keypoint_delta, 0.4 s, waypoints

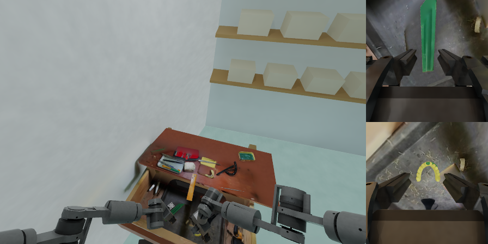R 82 1062 209, 0 100 0, -57 0 82, 67. L -89 1064 290, 11 98 13, 66 3 -75, 45. Base. Camera 1084, 0 70 71, 100 1 0

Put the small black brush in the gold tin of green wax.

R498499500502500497497500504 L499500500504501497498500504 B500500500
